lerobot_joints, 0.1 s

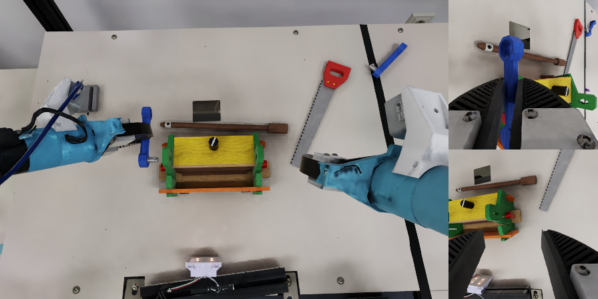R joints 15 54 -53 8 62 23, 225 -185 208, 47 27 -84, -6 -94 -33, 60. L joints -5 88 -43 -73 41 42, 325 105 100, 38 -66 -65, -1 -70 71, 13. Camera 105 -31 619, 34 -1 -94, -3 -100 0
{"right_j1.pos": 15.3, "right_j2.pos": 54.2, "right_j3.pos": -53.0, "right_j4.pos": 8.4, "right_j5.pos": 61.7, "right_j6.pos": 22.6, "right_grip.pos": 63, "left_j1.pos": -5.0, "left_j2.pos": 88.4, "left_j3.pos": -42.5, "left_j4.pos": -72.7, "left_j5.pos": 41.3, "left_j6.pos": 42.0, "left_grip.pos": 14}

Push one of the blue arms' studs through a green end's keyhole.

{"right_j1.pos": 15.3, "right_j2.pos": 54.2, "right_j3.pos": -53.0, "right_j4.pos": 8.4, "right_j5.pos": 61.7, "right_j6.pos": 22.7, "right_grip.pos": 64, "left_j1.pos": -6.8, "left_j2.pos": 88.5, "left_j3.pos": -42.4, "left_j4.pos": -74.0, "left_j5.pos": 39.9, "left_j6.pos": 41.5, "left_grip.pos": 0}
